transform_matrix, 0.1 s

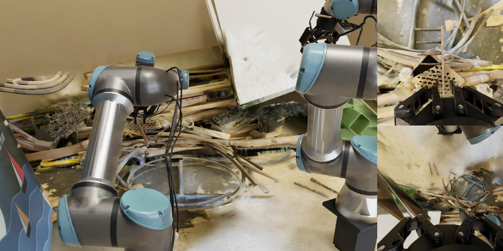R 370 -412 569, 47 0 -88, 1 100 0, 87. L 872 67 203, 26 4 -96, 13 99 7, 35. Camera -808 624 938, 83 -39 -40, -43 -90 0
right matrix: -0.884 0.009 0.467 0.370 0.007 1.000 -0.005 -0.412 -0.467 -0.001 -0.884 0.569; gripper: 0.087
left matrix: -0.957 0.126 0.260 0.872 0.141 0.989 0.040 0.067 -0.252 0.075 -0.965 0.203; gripper: 0.035

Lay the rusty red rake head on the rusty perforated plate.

left matrix: -0.958 0.126 0.258 0.864 0.141 0.989 0.041 0.068 -0.250 0.076 -0.965 0.227
